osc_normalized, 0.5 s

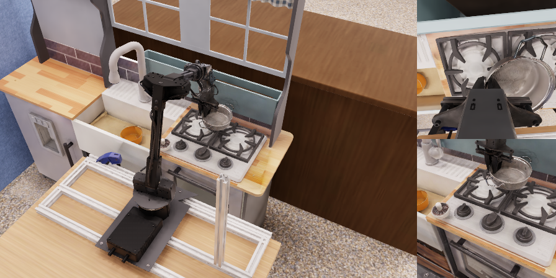R 349 30 82, 1 -1 -100, -11 -99 1, 8. Camera -512 -405 905, 64 31 -70, 45 -89 1

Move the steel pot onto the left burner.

[0.026, 0.288, -0.102, -0.001, 0.005, 0.001, 1.00]
